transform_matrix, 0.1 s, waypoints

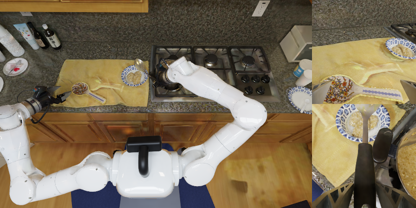R 487 -74 216, 42 32 -85, 61 -79 0, 26. L 463 452 212, 77 -48 -41, -48 -87 13, 85. Camera -133 -28 1075, 48 -3 -87, -5 -100 1
right matrix: 0.669 0.613 0.421 0.487 0.520 -0.790 0.324 -0.074 0.531 0.002 -0.847 0.216; gripper: 0.026
left matrix: 0.419 -0.476 0.773 0.463 -0.096 -0.870 -0.484 0.452 0.903 0.129 -0.410 0.212; gripper: 0.085

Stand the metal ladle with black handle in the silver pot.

right matrix: 0.655 0.626 0.424 0.489 0.523 -0.780 0.344 -0.112 0.546 -0.004 -0.838 0.218; gripper: 0.001
left matrix: 0.417 -0.467 0.780 0.463 -0.088 -0.875 -0.476 0.451 0.905 0.130 -0.406 0.212
